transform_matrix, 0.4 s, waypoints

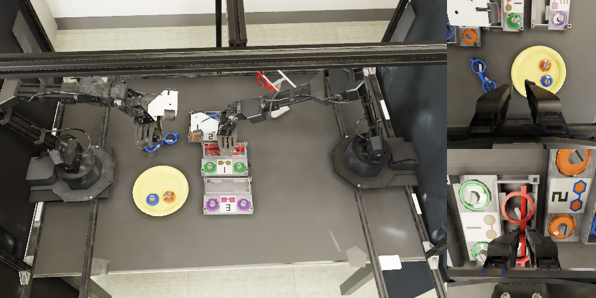R 72 0 36, 6 14 -99, 100 -4 5, 7. L -6 186 222, -1 -34 -94, -100 2 0, 17. Camera -628 38 1175, 52 -3 -86, -5 -100 0
right matrix: 0.028 0.998 0.057 0.072 0.990 -0.036 0.137 0.000 0.138 0.052 -0.989 0.036; gripper: 0.007
left matrix: -0.015 -1.000 -0.008 -0.006 -0.941 0.017 -0.339 0.186 0.339 0.003 -0.941 0.222; gripper: 0.017

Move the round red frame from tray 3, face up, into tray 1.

right matrix: 0.023 0.998 0.051 0.071 0.990 -0.030 0.139 0.000 0.140 0.047 -0.989 0.035; gripper: 0.022
left gripper: 0.063
